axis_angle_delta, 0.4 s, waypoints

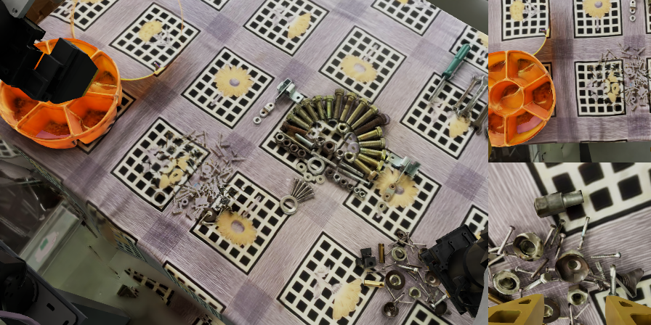R 409 -260 62, 5 1 -100, -39 -92 -3, 34. L 269 272 311, 47 0 -88, -2 -100 -1, 94. Camera 154 -91 749, 29 23 -93, 61 -79 0

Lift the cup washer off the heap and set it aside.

right position: 1.0 0.3 0.3; rotation: -0.11 -0.94 -0.32 1.4; gripper: 3.4
